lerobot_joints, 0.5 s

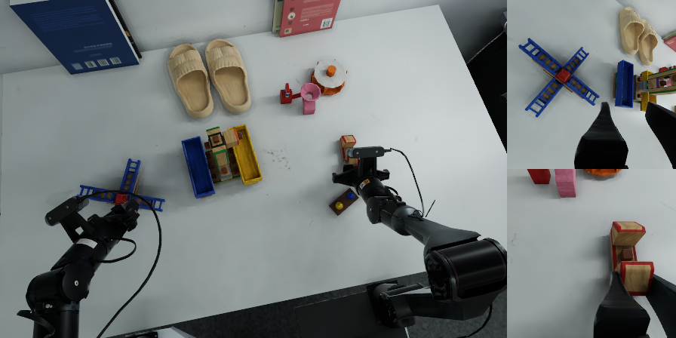R joints 1 97 -27 12 -22 -5, 351 -310 31, 69 -9 -72, -12 -99 1, 31. L joints 0 61 -49 -20 42 -12, 297 248 217, 63 -23 -74, 19 -88 44, 47. Camera 118 13 930, 29 -6 -96, -19 -98 0
{"right_j1.pos": 0.9, "right_j2.pos": 96.5, "right_j3.pos": -26.5, "right_j4.pos": 12.5, "right_j5.pos": -21.7, "right_j6.pos": -5.1, "right_grip.pos": 31, "left_j1.pos": -0.1, "left_j2.pos": 61.5, "left_j3.pos": -49.1, "left_j4.pos": -20.0, "left_j5.pos": 41.8, "left_j6.pos": -12.2, "left_grip.pos": 47}

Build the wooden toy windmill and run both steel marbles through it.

{"right_j1.pos": 0.7, "right_j2.pos": 90.3, "right_j3.pos": -29.2, "right_j4.pos": 19.0, "right_j5.pos": -13.5, "right_j6.pos": -12.0, "right_grip.pos": 18, "left_j1.pos": -0.1, "left_j2.pos": 61.5, "left_j3.pos": -49.1, "left_j4.pos": -20.0, "left_j5.pos": 41.8, "left_j6.pos": -12.2, "left_grip.pos": 47}
